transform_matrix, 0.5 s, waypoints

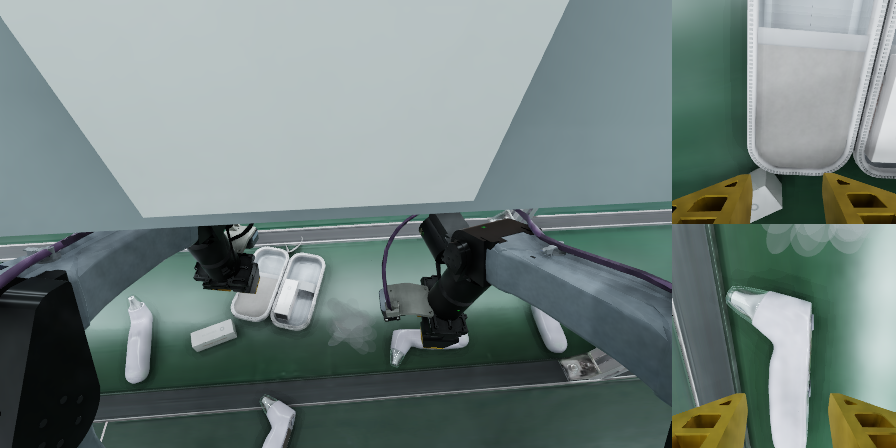R 256 -168 82, -1 17 -99, 100 -6 -2, 38. L 359 172 80, 9 -5 -99, -19 -98 4, 31. Camera 43 5 632, 64 -5 -77, -7 -100 0
right matrix: 0.065 0.998 -0.008 0.256 0.984 -0.063 0.168 -0.168 0.167 -0.019 -0.986 0.082; gripper: 0.038
left matrix: 0.978 -0.189 0.087 0.359 -0.184 -0.981 -0.055 0.172 0.095 0.038 -0.995 0.080; gripper: 0.031

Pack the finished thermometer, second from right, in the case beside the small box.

right matrix: 0.066 0.998 0.000 0.257 0.983 -0.065 0.170 -0.169 0.170 -0.011 -0.985 0.025; gripper: 0.062
left matrix: 0.928 -0.269 0.259 0.378 -0.223 -0.955 -0.193 0.211 0.299 0.121 -0.946 0.078
